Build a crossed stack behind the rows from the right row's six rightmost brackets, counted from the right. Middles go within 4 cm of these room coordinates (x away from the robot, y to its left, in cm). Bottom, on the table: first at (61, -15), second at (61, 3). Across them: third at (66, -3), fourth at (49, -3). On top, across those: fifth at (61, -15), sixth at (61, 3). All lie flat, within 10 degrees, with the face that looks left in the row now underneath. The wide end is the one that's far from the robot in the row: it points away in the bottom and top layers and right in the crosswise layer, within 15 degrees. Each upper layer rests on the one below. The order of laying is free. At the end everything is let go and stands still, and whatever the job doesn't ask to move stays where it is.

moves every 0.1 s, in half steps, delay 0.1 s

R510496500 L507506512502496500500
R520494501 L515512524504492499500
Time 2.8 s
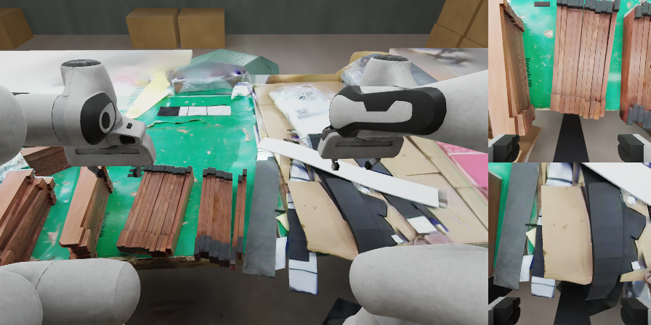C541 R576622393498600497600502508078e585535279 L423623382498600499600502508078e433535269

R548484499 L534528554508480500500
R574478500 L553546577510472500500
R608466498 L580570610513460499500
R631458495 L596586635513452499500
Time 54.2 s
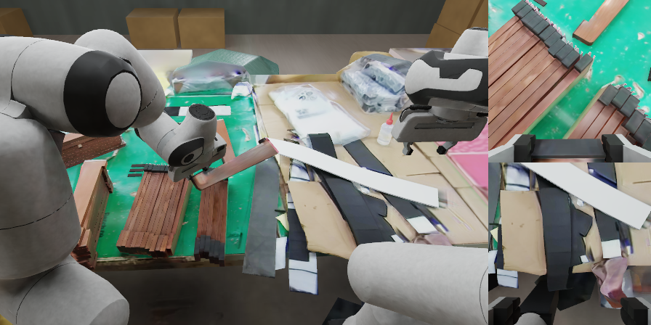C541 R618608393499600497600502508078e585534281 L461662431486597520576498565052e442538336

L432510617478522482490
L414514633475524484490
L396514654472526481490
L380516668474524481490
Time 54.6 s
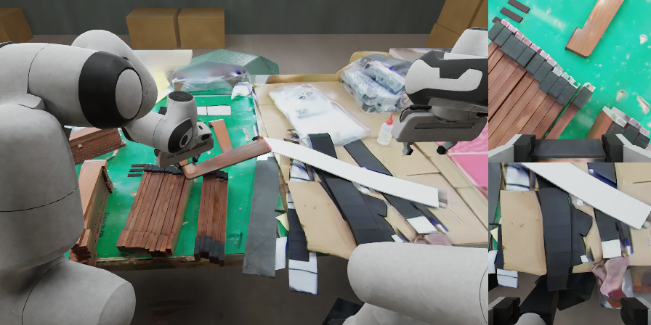C541 R618608393499600497600502508078e585534281 L448663445494599510584500555052e437545347

L375520671476520482490
L377524672478518482490
L382526671480518481490
L388534668480518481490
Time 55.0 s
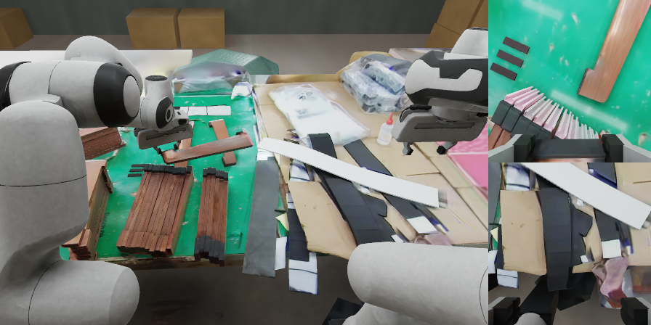C541 R618608393499600497600502508078e585534281 L426665466497600498589503546052e429558362

L399538658484516482490
L428534624488512483490
L452560595492508482490
L470584571494506482490
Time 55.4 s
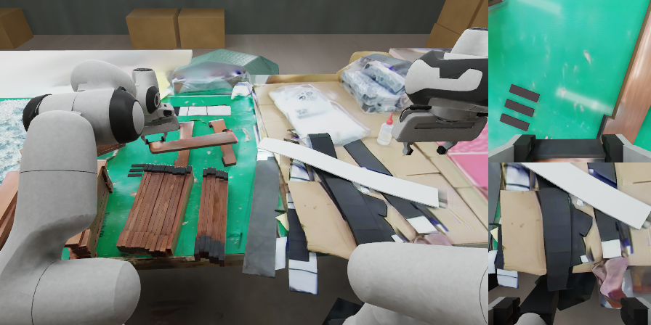C541 R618608393499600497600502508078e585534281 L411671483499599490591505540052e423579375

L487590546498506483490
L495588530500504484490
L500566518502502484490
L502540515502500484490
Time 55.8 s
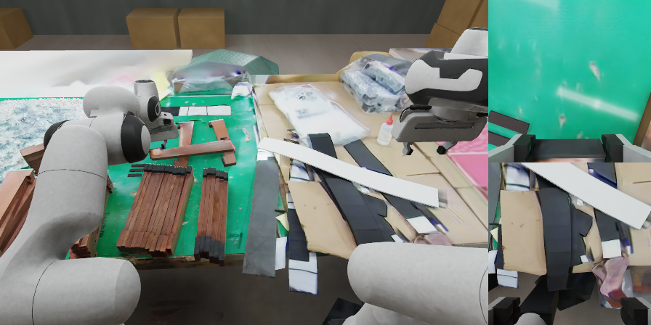C541 R618608393499600497600502508078e585534281 L410686487501599488592504538052e421595380

L497520514503500488490
L495518511502500490490
L496514507502500492490
L496512507502498492490
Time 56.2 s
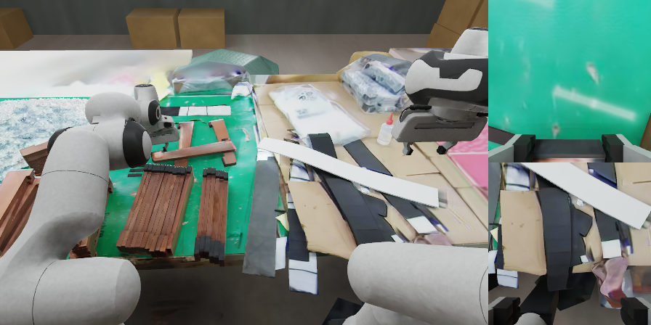C541 R618608393499600497600502508078e585534281 L410688488502599488593503538052e421598380

L497510505502498492490
L497510505502498492490
L497510505502498492490
L497510505502498492490
L496508507502498492490
L496504507501500494490
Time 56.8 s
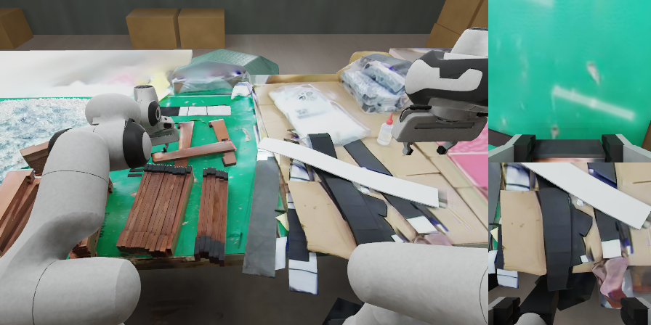C541 R618608393499600497600502508078e585534281 L410689488504599488592501538052e420600380

L496500507
L499494504
L501492502
L504490499
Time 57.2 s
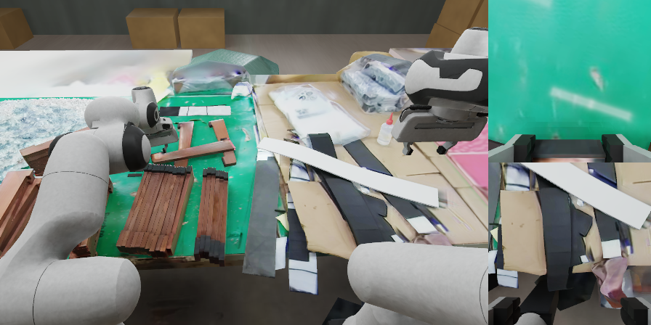C541 R618608393499600497600502508078e585534281 L409690489505599489592500539052e420602381

L505490497
L505492497
L505494495
L503494497
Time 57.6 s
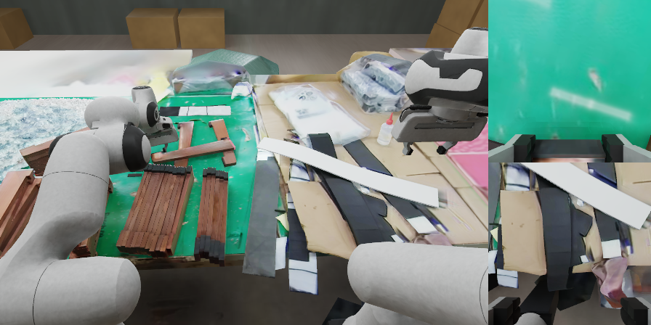C541 R618608393499600497600502508078e585534281 L409690489505599489592499538052e420602381

L503496497
L500496498
L500496498
L500496498
L500496498
hold
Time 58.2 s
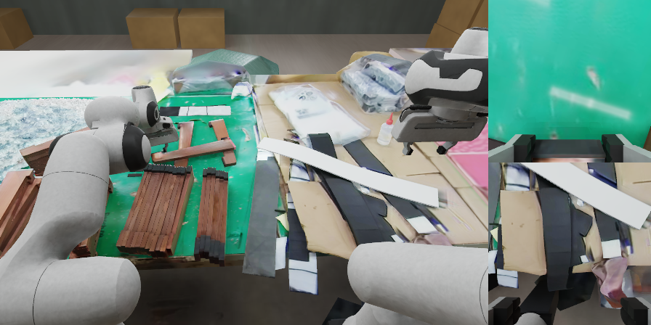C541 R618608393499600497600502508078e585534281 L409689489505599489593499538052e420602381

hold
hold
hold
hold
L500502498500500500514
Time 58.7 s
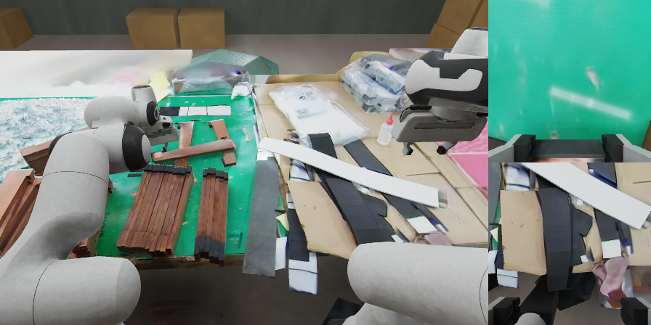C541 R618608393499600497600502508078e585534281 L409689489505599489593499538052e420601381

L500500498500500500514
L500500498500500500512
hold
L499504498
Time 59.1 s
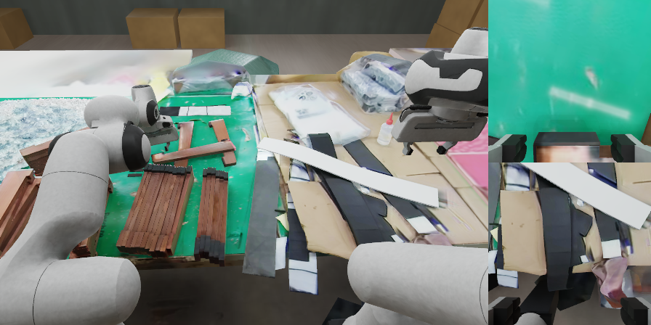C541 R618608393499600497600502508078e585534281 L409688489506599489592499538065e420601380

L499506498
L498504500
hold
L498486501
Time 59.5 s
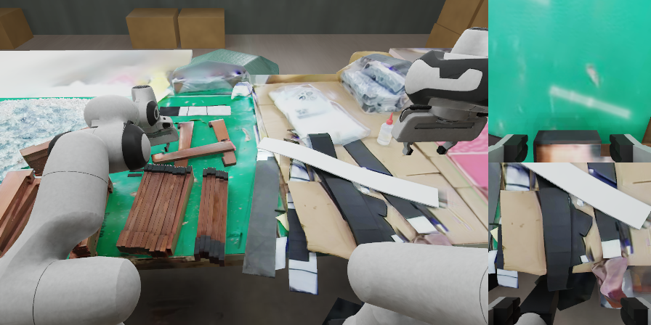C541 R618608393499600497600502508078e585534281 L410689488506599488592499538065e420600380

L497470503
L515444499507504504500
L532422494511506505500
L579438482526516511500
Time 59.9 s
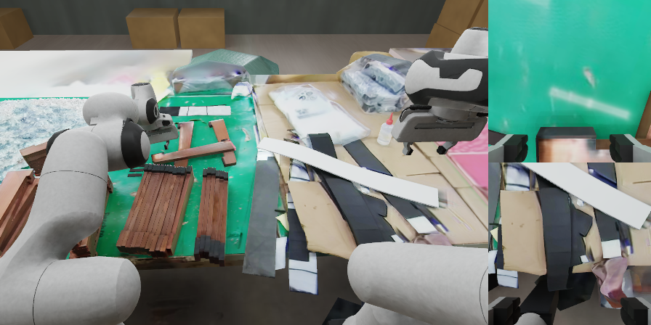C541 R618608393499600497600502508078e585534281 L410684490505600492593498537065e421595379

L576458476522514510500
L609484461531522516500
L623500452537526517464
L636508451544530521464
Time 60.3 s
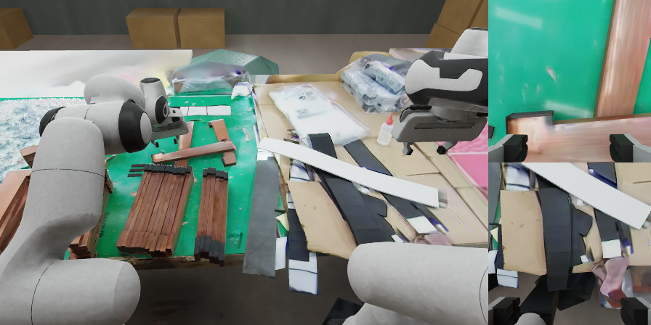C541 R618608393499600497600502508078e585534281 L425679489502600509596496528051e427581376

L634506449543528519479
L625500453541524516500
L600508461538520513510
L583520473534516513500
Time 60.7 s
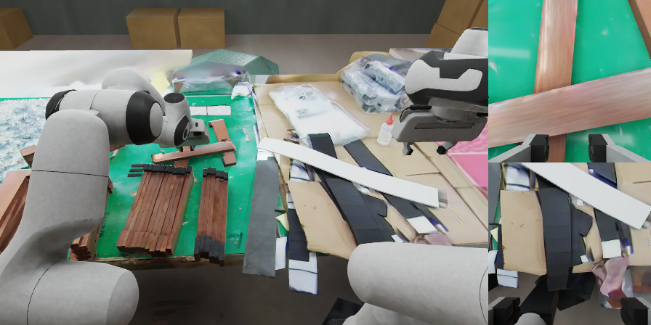C541 R618608393499600497600502508078e585534281 L447681483499595531599497512031e436572372

L553540484522510510500
L532558496515506508500
L515562506509502504500
L504564516507500504500
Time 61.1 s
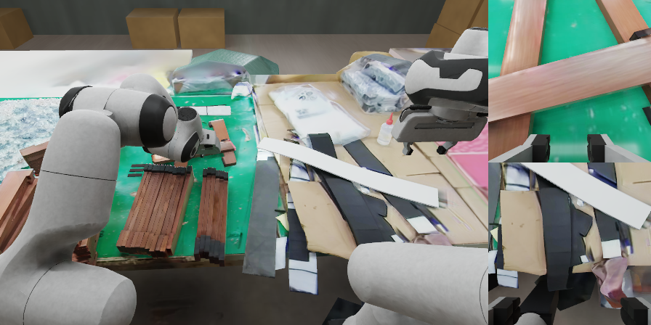C541 R618608393499600497600502508078e585534281 L455686479499592538600499506029e442572371

L503556519505498503500
L505544522
L508528527505500503500
L509516529505500503500
